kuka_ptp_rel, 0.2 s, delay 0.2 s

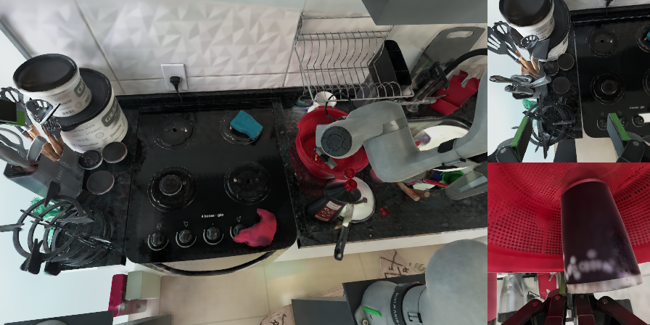R joints 130 -32 -125 -143 -114 117 -24, 516 -474 126, 48 -60 -63, 82 56 9, 10. L joints -5 -62 -9 -160 -3 127 -6, 352 333 469, 49 0 -87, -3 -100 -1, 91. Camera 75 -15 790, 47 -9 -88, -10 -99 5

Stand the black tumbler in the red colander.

R: PTP_REL {A1 -0.27, A2 -0.27, A3 -0.10, A4 0.12, A5 -0.41, A6 0.00, A7 -0.10}
R: GRIP(0.0)
